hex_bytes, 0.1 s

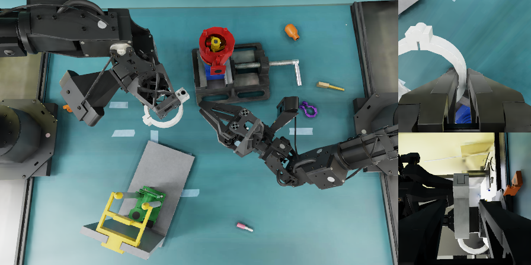R 2 513 168, -80 1 60, 0 100 -2, 31. L -102 506 195, 0 100 0, -61 0 79, 7. Camera 673, -2 97 23, 100 2 0

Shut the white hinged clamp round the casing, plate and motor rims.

8057FE84680080080097E800800800800800800FFF
